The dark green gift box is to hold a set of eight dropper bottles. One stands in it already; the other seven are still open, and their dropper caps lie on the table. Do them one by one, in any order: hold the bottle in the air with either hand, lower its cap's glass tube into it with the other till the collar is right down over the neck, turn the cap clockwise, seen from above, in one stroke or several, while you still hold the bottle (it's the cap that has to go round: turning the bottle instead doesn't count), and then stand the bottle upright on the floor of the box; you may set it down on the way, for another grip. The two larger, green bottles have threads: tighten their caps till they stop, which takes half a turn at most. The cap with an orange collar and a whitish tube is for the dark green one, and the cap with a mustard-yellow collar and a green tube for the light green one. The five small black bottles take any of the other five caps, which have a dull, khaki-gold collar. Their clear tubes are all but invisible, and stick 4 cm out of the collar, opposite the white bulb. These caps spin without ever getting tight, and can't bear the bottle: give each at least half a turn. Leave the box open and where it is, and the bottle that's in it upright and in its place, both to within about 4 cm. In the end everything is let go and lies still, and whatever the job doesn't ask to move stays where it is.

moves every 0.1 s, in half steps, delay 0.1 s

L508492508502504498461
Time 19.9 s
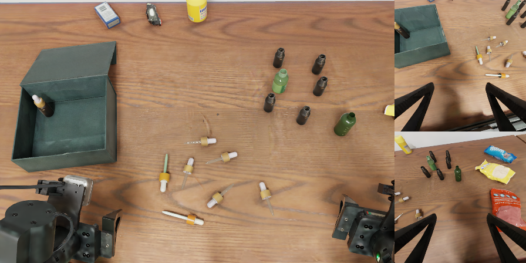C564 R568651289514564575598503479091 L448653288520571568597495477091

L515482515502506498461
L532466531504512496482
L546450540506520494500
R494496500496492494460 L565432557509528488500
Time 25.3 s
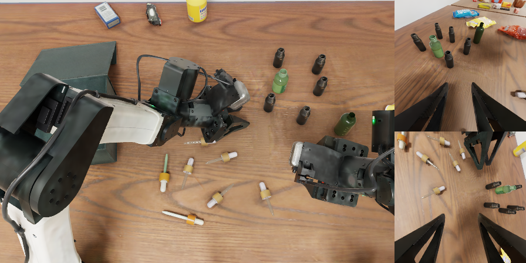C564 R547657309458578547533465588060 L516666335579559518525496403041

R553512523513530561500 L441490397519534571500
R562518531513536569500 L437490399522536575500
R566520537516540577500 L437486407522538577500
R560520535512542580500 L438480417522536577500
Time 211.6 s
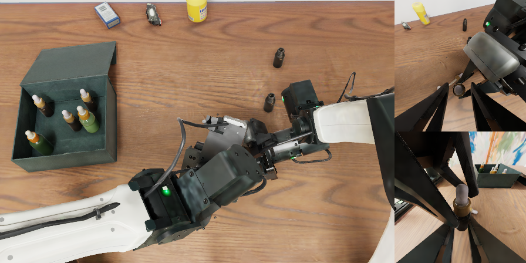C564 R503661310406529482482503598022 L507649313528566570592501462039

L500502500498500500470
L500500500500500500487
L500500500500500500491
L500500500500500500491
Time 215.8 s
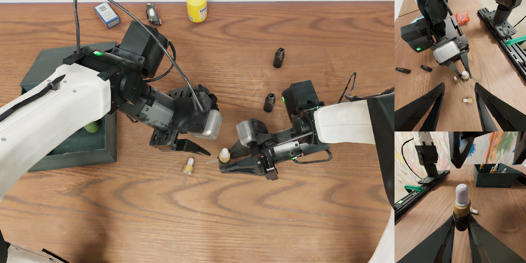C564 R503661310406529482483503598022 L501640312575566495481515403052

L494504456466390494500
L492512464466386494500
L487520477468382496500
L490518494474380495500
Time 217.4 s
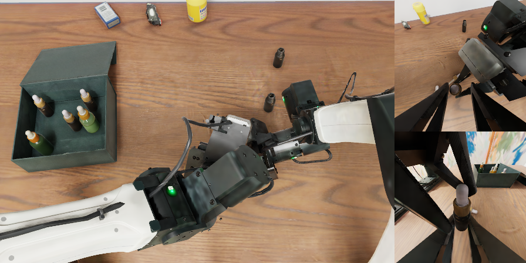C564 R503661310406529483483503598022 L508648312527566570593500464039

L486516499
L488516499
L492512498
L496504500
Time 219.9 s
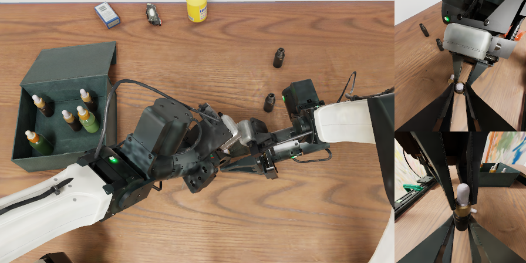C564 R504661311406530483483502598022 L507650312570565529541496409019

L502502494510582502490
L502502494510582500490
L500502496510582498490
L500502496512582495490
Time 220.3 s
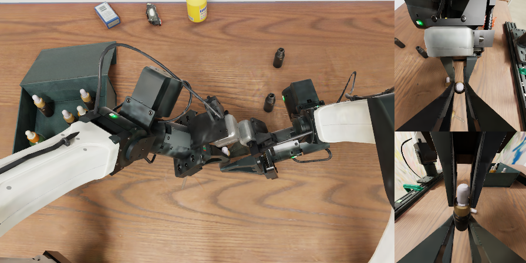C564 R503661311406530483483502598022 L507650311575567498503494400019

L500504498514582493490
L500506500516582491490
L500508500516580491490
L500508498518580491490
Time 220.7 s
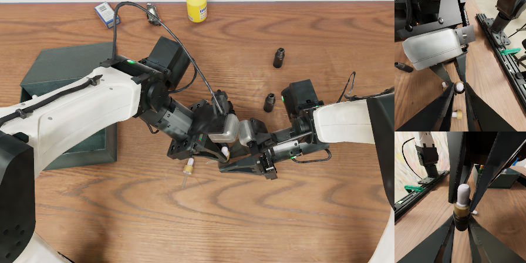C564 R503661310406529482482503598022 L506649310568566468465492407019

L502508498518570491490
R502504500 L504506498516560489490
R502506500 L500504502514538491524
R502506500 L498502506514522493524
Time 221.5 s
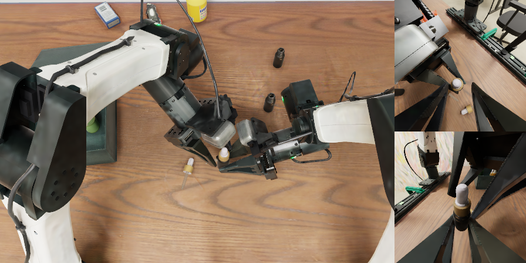C564 R503660310406527482482502598022 L504650309556567451436497423042

R502508500 L487450529504502494500
R502508500 L482442533504502492500
R502506500 L487454527504502492500
L495472516504502490500
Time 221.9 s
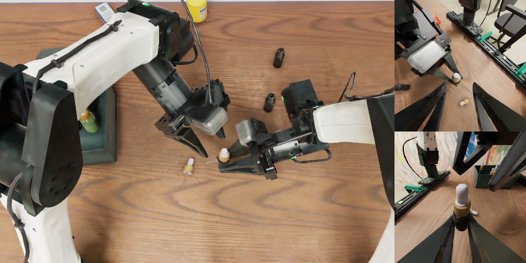C564 R503661310406529482482502598022 L501643312555567451436496423045

L502486508502504492500
L506488506502502494500
L506488508502502494500
L506490508502500494500
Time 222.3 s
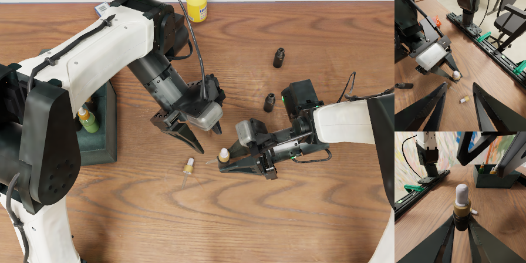C564 R503661310406529482482502598022 L500641313555567450435497424045

L506488508502500494500
L506490508500500494500
L506490508
L506494504
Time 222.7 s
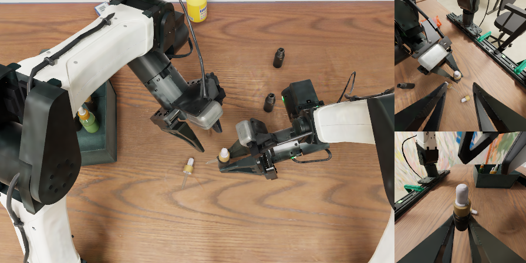C564 R503661310406529482482502598022 L500640313556567451435498424045

L506496502
L504496500
L504496500
hold
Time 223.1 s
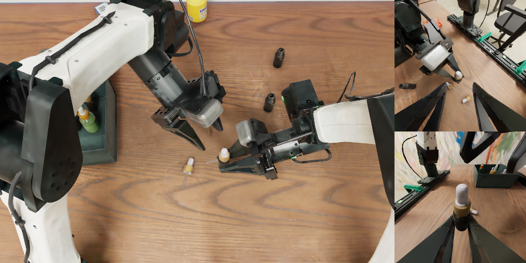C564 R503661310406529482482502598022 L500640314557566450435499424045

hold
hold
hold
hold
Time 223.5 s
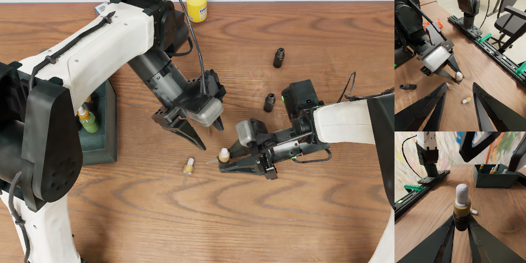C564 R503661310406529482482502598022 L500640314557565450435499424045

R500508490
R497516480
R494532462
R492540448
R491550446492500498490
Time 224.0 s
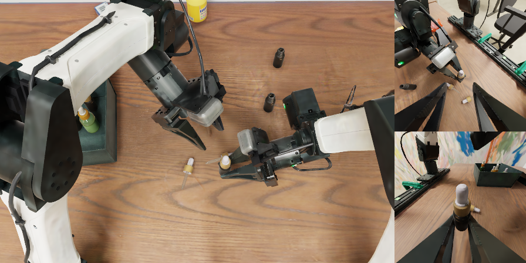C564 R504666306405529485484498599022 L500640314557565450435499424045

R490556452490498498490
R493558470488498497490
R495558478488498497490
R493544488494498496490
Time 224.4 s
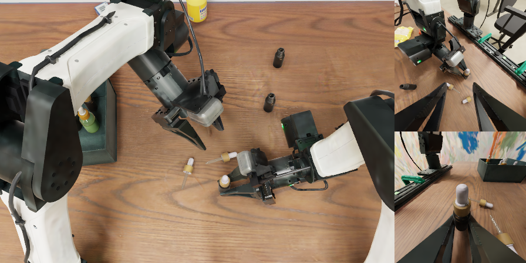C564 R503674302405528484484500599022 L500640314557565450435499424045

R494536490496498498490
R494524490 L500502498500492504511
R494516490496496498490 L500504498498484506511
R494510490 L500510492495466514505
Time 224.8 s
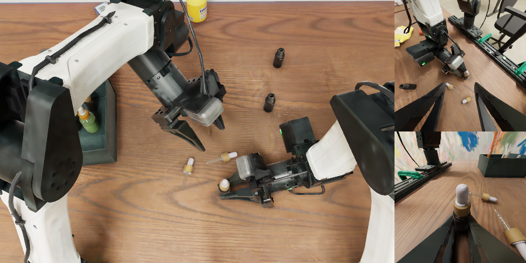C564 R503677301405528485484501599022 L501641315558566452437498422056

R494508492 L497506480491450520500
R492508494 L497498474489436527500
R492508494 L495498472484424533500
R494502496500498498529 L494508468478420537500
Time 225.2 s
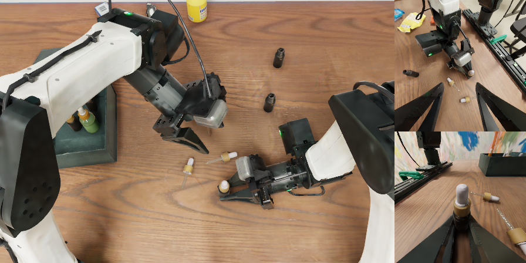C564 R503678300406528483483502599022 L502643314564570469461496408056

R496498500500498498529 L492516468474414539500
R498496502500500498517 L489522473476412541500
R498494506 L487524477478410541500
R508494508 L485524481480408541500
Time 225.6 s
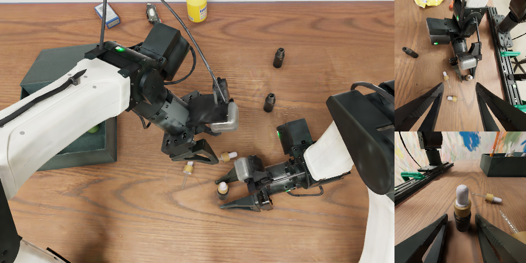C564 R503678300406528482482503598049 L503644310560579487500483401056

R516492507 L483526485484408541500
R531488513506502498500 L481526489488406539500
R543486518510502500500 L480526493490406539500
R553480527518506499500 L480524497494404538500
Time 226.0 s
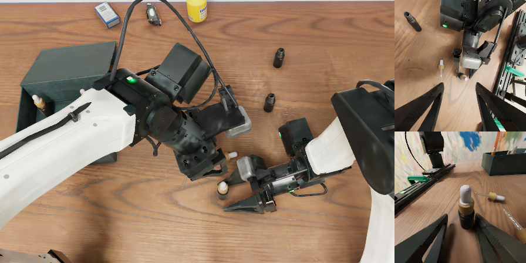C564 R506676298406527479482514597049 L504648307546589500542478412056

R560474533528508501500 L478522499496404538500
R556468535532510500500 L476520499498404538500
R552462536534512500500 L478518503500404536500
R542462532532510500500 L488514509504408534500
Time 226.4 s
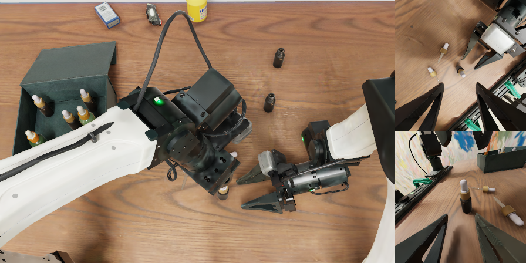C564 R515673300405528486489513599049 L502652303525597508577485438056

R535468528526508499500 L492514510506412532500
R527476523520506499500 L504520506509432524500
R523478523520506499500 L514526501513450515500
R521480521518506497500 L512520499512468509500
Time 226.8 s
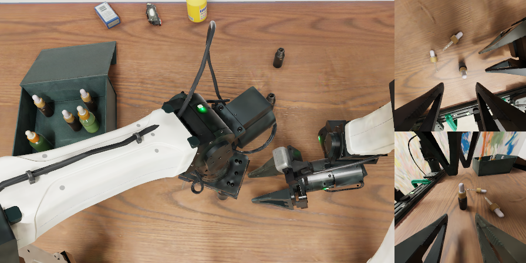C564 R519670301404527491493509599049 L503657300507599510595497468056

R521478521516506497500 L510514504512480505500
R517482517514504497500 L507504512514488501500
R511488516514502497500 L505498514514494501500
R509490516514502497500 L501498512512496501500
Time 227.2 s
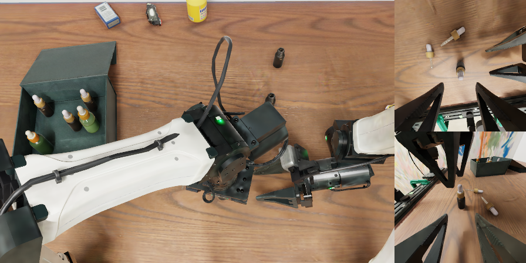C564 R521668302404527493495507600049 L504659299505599511597498475056

R509490516512502497500 L501498512512498503500
R507490516512502497500 L501498512512498503500
R507490516512502497500 L501498512512498503500
R507492514510500498500 L499498512510498502500
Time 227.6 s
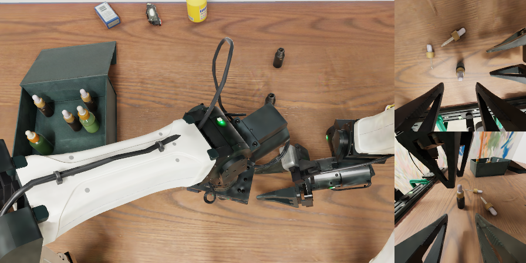C564 R521667303404528494496505600049 L505659300504599513597499475056

R504496510506500498500 L498498508506500502500
R502498504 L496500504
L498500500
hold
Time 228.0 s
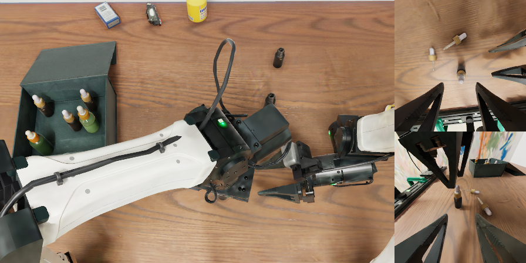C564 R522667304404529495496502600049 L504659301503599516597501476056

hold
hold
L502512498
L502526500
L500546498
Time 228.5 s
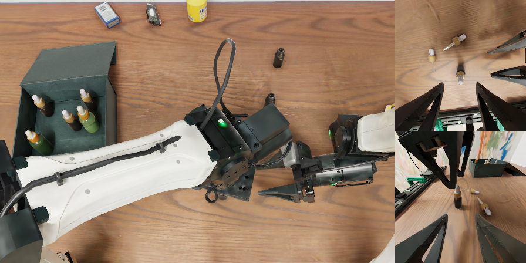C564 R522667304404529495496502600049 L506659302506598518597499476056

L494566492496500504500
L488572491494500506500
L485570489494500506500
L485558489494500506500
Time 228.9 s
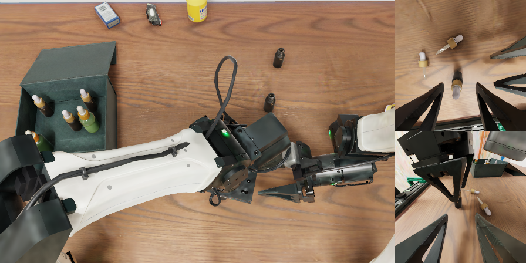C564 R522667304404529495496502600049 L507668303506598518597498476056

L485550489494500506500
L488534491496500506500
L488522491496500504500
L490516490
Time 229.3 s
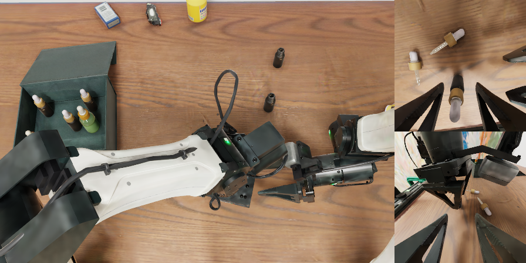C564 R522667304404529495496502600049 L506673302505598517597499476056

L490514492
L490512492
L488512493
L490510492
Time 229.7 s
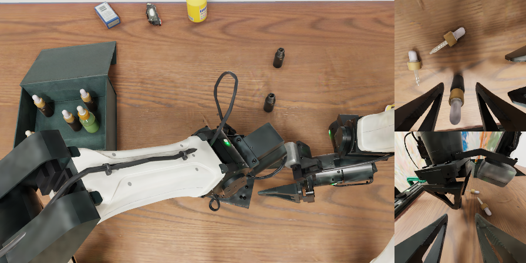C564 R522667304404529495496502600049 L506673302505598517597500476056

L494508496
L498504498
hold
hold
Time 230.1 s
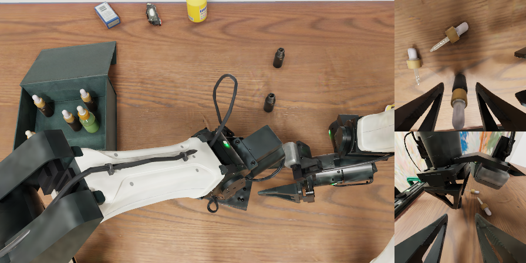C564 R522667304404529495496502600049 L505674301504599516597501476056

hold
L500500498500500500460
L500500500500500500460
L500500500500500500476
L502500500500500500489
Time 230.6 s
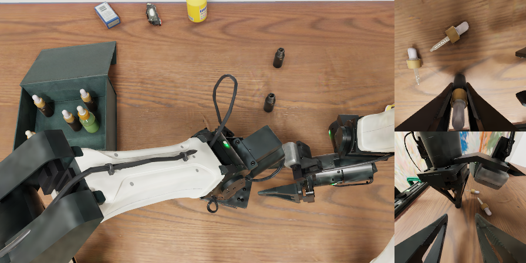C564 R522667304404529495496502600049 L505674301503599516597501476022

L502500500500500500489
L502500500500500500489
R502498508 L502486500
R503496516500504498500 L502472500
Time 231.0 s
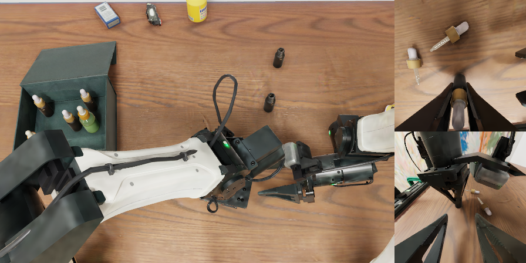C564 R522667304404529495496503600049 L505674301503599516597501476022

R508490536502506496500 L496446504
R510486550502508494500 L496422510
R515480565500512492500 L480400537506494490490
R518474577498514490500 L461388560509492486490
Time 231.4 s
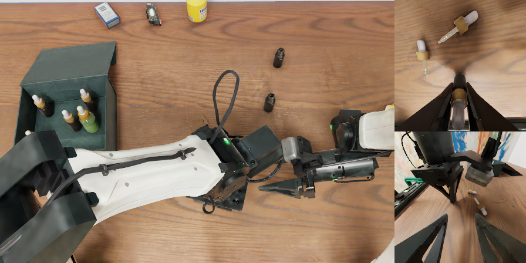C564 R522665308405531498498502600049 L501669300498599513597505476022

R522464589497518488500 L434390575509490488490
R525458597495522488500 L422396576507494488490
R527454599495524488500 L417400574508496490490
R529452599492526490500 L415400572508498490490
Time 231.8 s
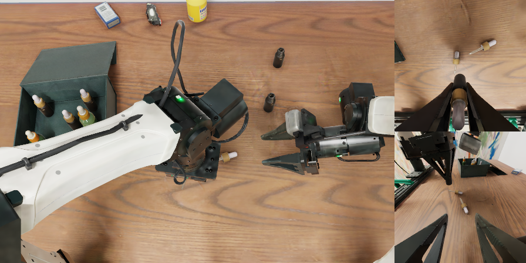C564 R525660320406535505506500600049 L487658309498599513599504486022

R531454601492530490500 L413406572508500490490
R533456603494532492500 L409412574510500490490
R537464604492534494500 L403430575510500492490
R539474606490536496500 L399446575510500492490
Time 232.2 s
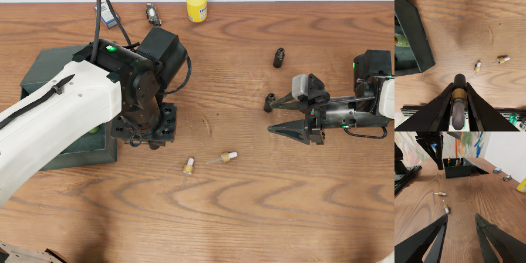C564 R530653337410539520520497598049 L467647323498599513600503495022

R539488608490536500500 L393458575508500494490
R541504606488536503500 L393468575506500496490
R541530602484536507500 L393478575504500496490
R543546600482538509500 L391484573504500496490
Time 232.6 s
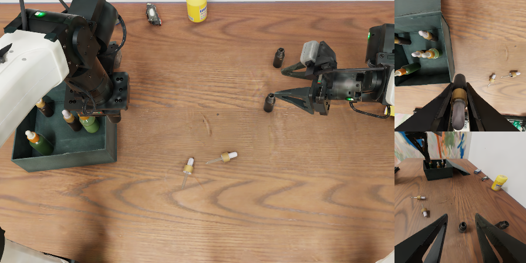C564 R535650353415538536536491593049 L448644334498599515600502503022

R545558594483538511500 L391482573504500496490
R546562592483538515500 L391480575504500498490
R548566588485538517500 L391480575504500498490
R548568582485538521500 L391480575506498498490
